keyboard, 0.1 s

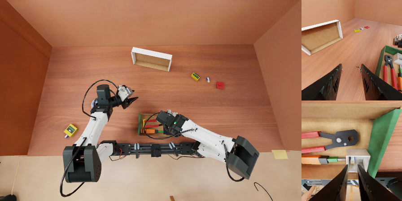R 117 823 69, 0 100 -3, 100 0 -3, 22. L -97 732 264, 78 43 46, 51 0 -86, 44. Camera 878, 0 95 30, 100 0 0

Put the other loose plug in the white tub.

R> r3 w1 z7
